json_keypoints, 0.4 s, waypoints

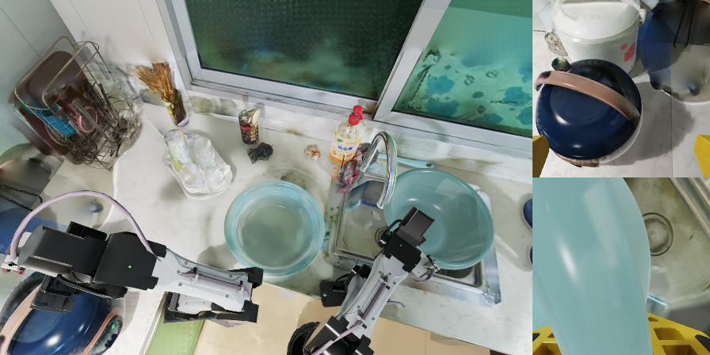R 119 -378 115, 30 -49 -82, -38 72 -58, 23. L 41 420 395, 17 79 -60, 98 -21 0, 94. Camera -120 31 972, 49 -3 -87, -8 -100 -1
{"right": {"points": [82.4, -319.3, 212.8, 127.0, -393.7, 127.2, 110.6, -363.0, 102.6]}, "left": {"points": [20.6, 325.9, 466.4, 96.4, 408.2, 394.9, -15.1, 431.9, 394.8]}}

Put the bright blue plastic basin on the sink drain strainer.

{"right": {"points": [96.6, -314.1, 150.5, 132.1, -382.8, 58.1, 125.1, -368.0, 46.6]}, "left": {"points": [20.4, 325.9, 466.4, 96.3, 408.3, 394.9, -15.3, 432.0, 394.8]}}
